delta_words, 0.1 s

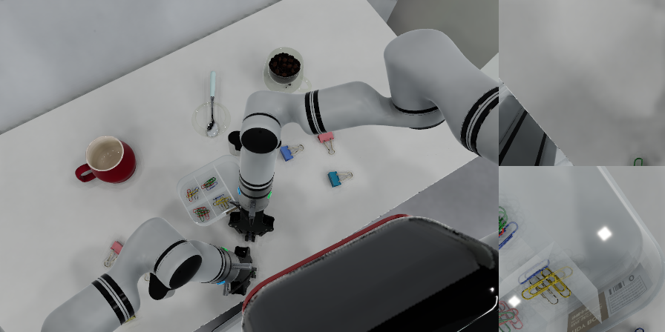R 2 796 113, -4 93 -35, 99 0 -12, 6. L 2 795 38, 34 94 -3, 10 0 100, 6. Camera 806, 0 95 32, 100 0 0

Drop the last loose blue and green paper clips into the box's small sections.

R right 1 up 20 away 3 tipaway 1 close 6 L right 1 up 22 near 1 tipaway 0 close 6
